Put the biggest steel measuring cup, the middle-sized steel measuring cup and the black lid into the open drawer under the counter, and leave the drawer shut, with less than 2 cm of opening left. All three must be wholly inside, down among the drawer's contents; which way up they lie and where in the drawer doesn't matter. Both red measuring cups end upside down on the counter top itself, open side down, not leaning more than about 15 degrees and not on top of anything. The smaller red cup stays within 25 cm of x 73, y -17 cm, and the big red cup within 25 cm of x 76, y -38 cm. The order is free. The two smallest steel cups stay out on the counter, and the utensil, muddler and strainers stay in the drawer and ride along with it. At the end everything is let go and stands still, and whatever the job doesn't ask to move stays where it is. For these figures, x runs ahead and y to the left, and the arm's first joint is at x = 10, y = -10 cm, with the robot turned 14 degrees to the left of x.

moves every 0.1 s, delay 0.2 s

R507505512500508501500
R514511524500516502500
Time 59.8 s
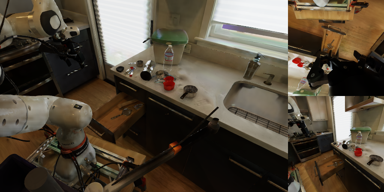C540 R408615443511599510407507537084e399545317

R526520546500530503500
R535528564500540504500
R540533578499547505500
R542535586499550507500
R542535591499551507500
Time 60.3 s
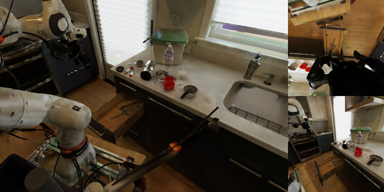C540 R417621454513599509425503566084e399540331

R542535593499551508500
R540535593499552508500
R540535594500552509500
R540535595501553509500
R540535596501553509500
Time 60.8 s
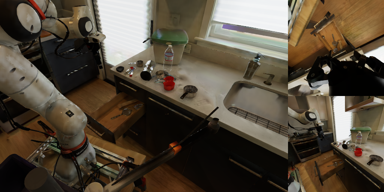C540 R434633482511599502480500598084e410534366

R540536595501552509500
R541537593501552509500
R535543576500543507500
R527548560498534506500
R514545539497521504500
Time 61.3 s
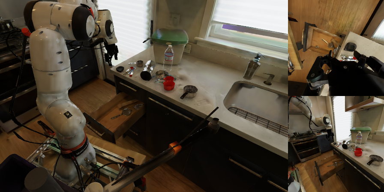C540 R449646511503600502542497591084e434541394

R506537524498512502500
R502521515499506500500
R502507511500503499500
R503499510
R503496509
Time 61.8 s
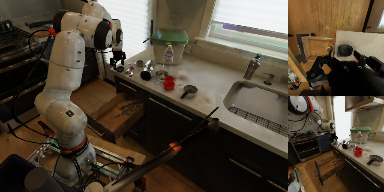C540 R452660518498600499557502582084e443551406

R504498507
R504499506
R504499506
R504499506
R504499506
R504499506
R504500506
R503500505
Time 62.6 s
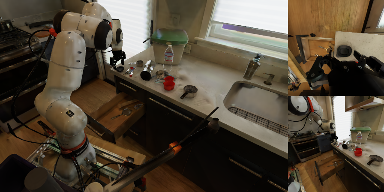C540 R452659519499600500557501582084e443552407

R501501504
R501501503
R501501502
R501501502
R501502502
R503509503499502500500
R506516504
R506520505
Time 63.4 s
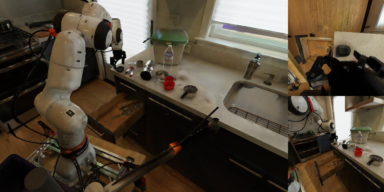C540 R453659520500600500558500582084e443552408

R504521505
R502515506
R501509506
R501503506501501500460
R501501505501501499460
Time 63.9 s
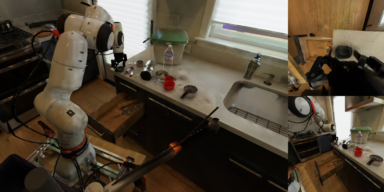C540 R454665520499600498559502581084e444554409

R501500505501501499460
R501501504501501500460
R500502502501500500460
R500502502501500500460
R500502502501500500460
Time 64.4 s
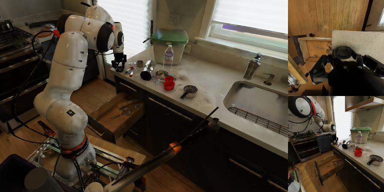C540 R454665521500600499559501581064e444555410

R500502502
R500502502
R500502502
R500502502
R500486500
R499471498
R491463479
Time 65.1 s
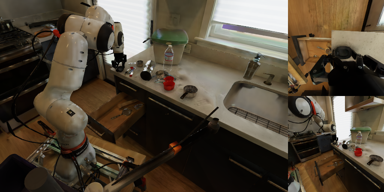C540 R454664521500600500559500581064e443554409

R482457459499501500490
R471470432
R465485412497501501490
R465507403
R467524402499501500490
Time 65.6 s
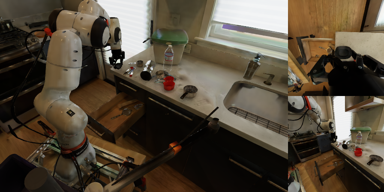C540 R449655514499600501561500579064e438547402

R472543409
R476555417
R483560435
R487560450500501499490
R492547466
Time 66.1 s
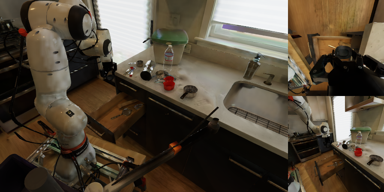C540 R437670487499600500561501579064e430538390

R496537478
R498522488
R500512493
R500505496
R500502496
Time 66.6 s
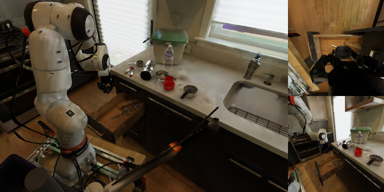C540 R435683479500600500561500579064e431539392

R500502496
R500502496
R501502496
R501502496
R500511495
R500520494
R498537492
R497551490
R496569491
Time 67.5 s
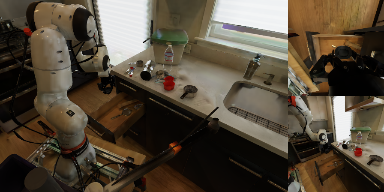C540 R435687479501600500561499579064e433542395

R495583492
R496591495
R497595499
R498588503
R499581506
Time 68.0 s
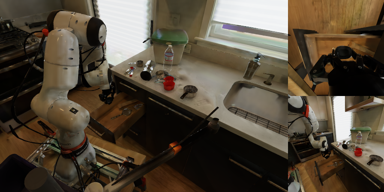C540 R434713475501600500561500579064e438554410

R500565507
R500551508
R501537508
R501527507
R501517506
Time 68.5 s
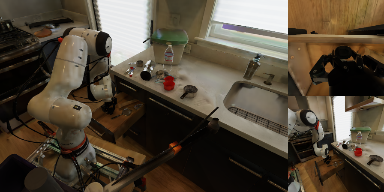C540 R434737474500600499561501579064e438571426

R500509504
R500504503501501500514
R500501502501501500514
R500501502501501501514
R499501501501501501508
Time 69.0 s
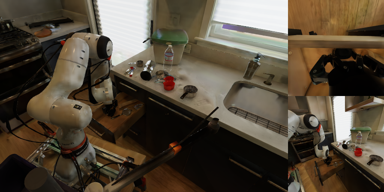C540 R434740476500600499562500579069e437576428

Re498501501
Re498501501
hold
hold
hold
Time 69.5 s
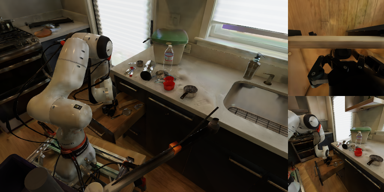C540 R434740476500600500562500578077e437576429

hold
hold
R500485499
R500470499
R500443499
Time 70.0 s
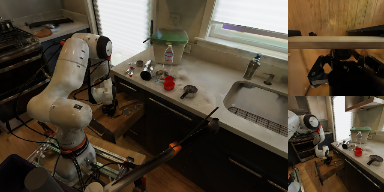C540 R434741476500600500562500578077e437574428

R499420497
R501401492498500499460
R504391487497499499460
R511389480496497497460
R517391475496496496469
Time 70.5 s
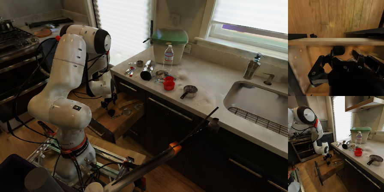C540 R433720481499600503562499578065e437561417

R522394471495495495478
R524397470495494495488
R527399471495493494500
R529401473495493494500
R534405477495493494500
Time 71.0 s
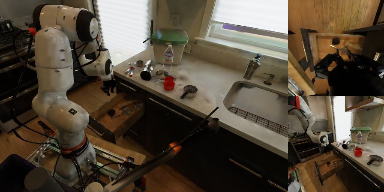C540 R440684478501600501558499582034e431540392

R539408480495493494500
R548414489495493494500
R556420496495493495500
R567434506495494495500
R576448513495494496500
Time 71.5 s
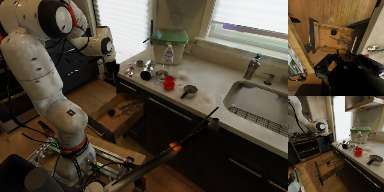C540 R454651476508600500549496587034e421533375

R584468521494494496500
R589484528493494496500
R591497534493494496500
R592504538492495497500
R593507539493495497500
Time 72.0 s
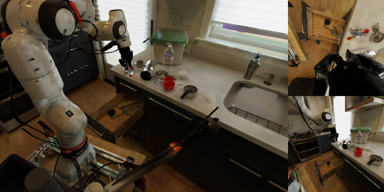C540 R482637483514599501541493591034e428535378

R594506539493495497500
R594507538493495497500
R593507537493496496500
R579517529494497497500
R565528521495498498500
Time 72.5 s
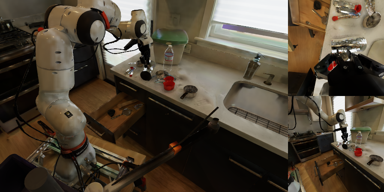C540 R513641497518598499533495594034e445545395

R545530511495499498500
R531527504496500498500
R520513501497501498500
R515500500
R513492499
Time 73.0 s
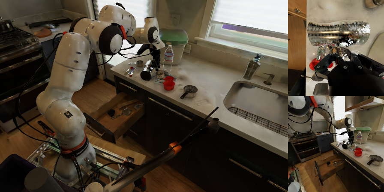C540 R527653502518598496531498595034e455556405

R512490498499501497500
R512491497498501498500
R511492496498501498500
R511492495498501498500
R510493495498501498500
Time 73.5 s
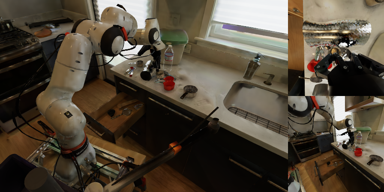C540 R527653503518598497531498595034e456557405

R510493495498501498500
R510493495498501498500
R510493495498501498500
R510493495498501498500
R509494495
R506496495
R502498497
hold
R498501500
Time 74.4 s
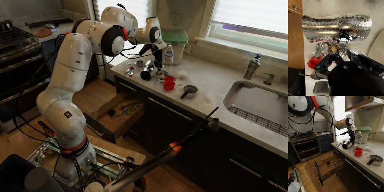C540 R530651502520598495531498595034e456557405

R497502500
R498501501
R498501501
hold
hold
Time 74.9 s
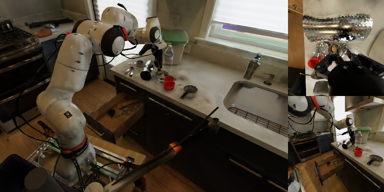C540 R530652502520598495531499595034e457558406

hold
R502508498
R506516495
R507521495
R507523496
R505517499
R503510502
R501504503502500499466
R501500503503500499466
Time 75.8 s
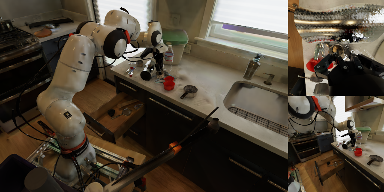C540 R532658500519598492532501595034e459560406

R501499503503500498468
R501499503503500498478
R501500503502500499488
R500500502502500499493
R500500502502500499493
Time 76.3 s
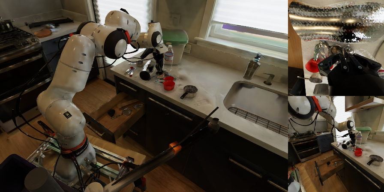C540 R532658500519598493532501595007e459560406

R500500502502500499493
R500500502
R500500502
R500500502
hold
R500497498501492499493
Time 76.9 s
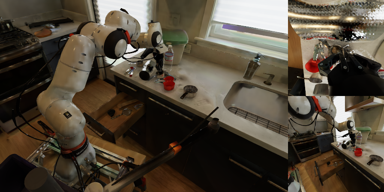C540 R532658500519598493532500595007e459560406

R501493495501485499493
R501491491500478500493
R501489487500474500493
R500482485499474500493
R498476484499476500493
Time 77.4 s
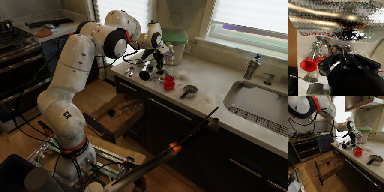C540 R534658501521598499517498599007e459559404

R496457487499483500493
R494441489499489501493
R485431488499493502493
R475427483498496504493
R452443474497496506493
